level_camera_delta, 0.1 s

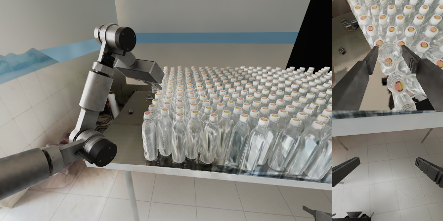R 498 539 275, 19 68 71, 97 0 -26, 92. L -47 248 641, 37 71 61, 85 0 -52, 37. Base. Head 14 30. Camera 535, -1 50 87, 100 1 0

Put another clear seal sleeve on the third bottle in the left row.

R500500500500500500500 L499506500499500500498 B500500499
